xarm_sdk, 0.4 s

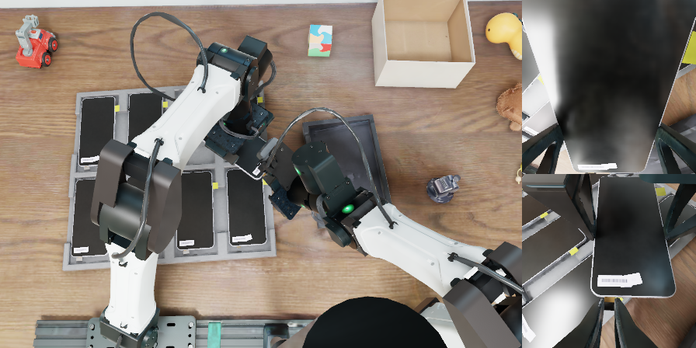R 287 11 93, 45 59 -66, 78 -63 -3, 11. L 353 62 89, -10 -6 -99, 78 -62 -4, 76. Camera 18 15 885, 33 1 -94, 0 -100 -2
right.set_servo_cartesian([286.7, 11.2, 93.1, -177.5, -48.4, 49.2])
right.set_gripper_position(104)
left.set_servo_cartesian([353.4, 61.7, 88.7, -177.6, 6.3, 51.9])
left.set_gripper_position(702)

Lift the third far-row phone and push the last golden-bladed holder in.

right.set_servo_cartesian([293.5, 16.8, 92.9, -177.4, -48.4, 50.2])
right.set_gripper_position(0)
left.set_servo_cartesian([354.8, 62.4, 88.7, -177.8, 6.1, 52.2])
left.set_gripper_position(558)
